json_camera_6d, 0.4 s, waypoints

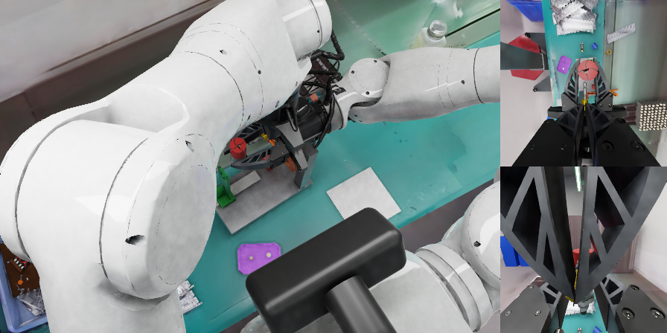R -21 -17 829, -88 44 -18, -48 -82 31, 24. L 32 -56 795, 0 37 93, -48 -82 33, 9. Camera 1071, 0 -36 -93
{"right": {"position": [-0.021, -0.017, 0.829], "rotation": [0.010, -0.364, -0.931, -0.479, -0.820, 0.315], "gripper": 0.024}, "left": {"position": [0.032, -0.056, 0.795], "rotation": [-0.880, 0.440, -0.179, -0.475, -0.816, 0.329], "gripper": 0.009}}

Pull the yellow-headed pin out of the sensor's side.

{"right": {"position": [-0.021, -0.017, 0.829], "rotation": [0.010, -0.364, -0.931, -0.479, -0.819, 0.315], "gripper": 0.000}, "left": {"position": [-0.010, -0.029, 0.730], "rotation": [-0.765, 0.642, -0.046, -0.597, -0.680, 0.426], "gripper": 0.000}}
